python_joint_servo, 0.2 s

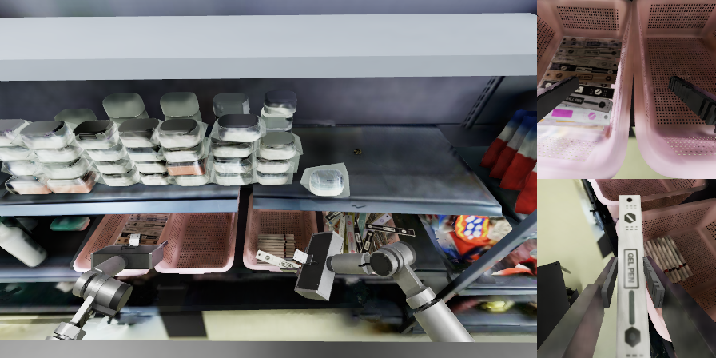R joints 118 -83 -118 -79 42 64 -49, 499 -47 166, 36 58 -73, 92 -36 16, 25. L joints -80 -88 104 -100 17 45 -22, 593 399 125, 73 2 -68, 2 -100 -1, 92. Torso joints 666. Base. Camera 141 0 871, 71 1 -70, 1 -100 0
right.servo_j([2.052, -1.447, -2.064, -1.371, 0.738, 1.112, -0.859])
right.gripper.move(0.025)
left.servo_j([-1.388, -1.531, 1.812, -1.753, 0.292, 0.784, -0.377])
left.gripper.move(0.092)
torso.move(0.666)
base.move(0.000, 0.000, 0.000)

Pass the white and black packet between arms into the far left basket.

right.servo_j([2.082, -1.429, -2.159, -1.369, 0.865, 1.145, -0.996])
right.gripper.move(0.014)
